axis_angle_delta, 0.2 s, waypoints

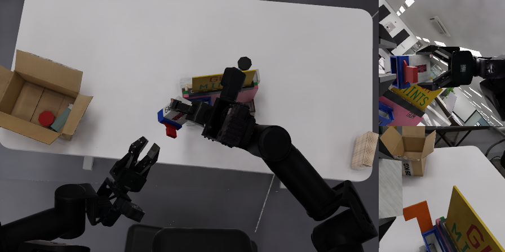R 431 77 285, 27 61 -74, -8 -76 -65, 65. L 329 152 258, 86 -45 23, -18 -70 -69, 36. Camera 130 17 1420, 22 3 -97, 14 -99 0

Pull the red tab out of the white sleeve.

right position: 1.1 -0.9 -0.7; rotation: -0.74 -0.64 0.22 9.2; gripper: 2.3
left position: 0.8 -1.6 -2.7; rotation: 0.97 -0.25 0.00 7.0; gripper: 2.8
